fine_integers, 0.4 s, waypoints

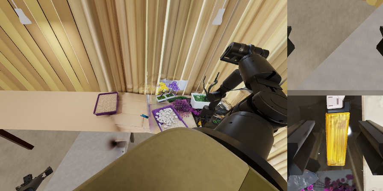R 212 -741 25, 1 1 -100, 71 70 1, 43. L 593 425 8, 73 4 -69, 3 -100 -2, 77. Base. Head -34 41. Camera 103 -34 795, 61 -43 -67, -58 -82 0
21236,-74117,2472,12068,28946,149,4251,59274,42544,761,-28536,-266,-12323,7748,0,0,0,-6010,7215

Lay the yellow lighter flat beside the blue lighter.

21206,-74151,1637,12069,28956,145,4366,59277,42545,780,-28529,-273,-12338,7750,-1,0,-3,-5994,7229
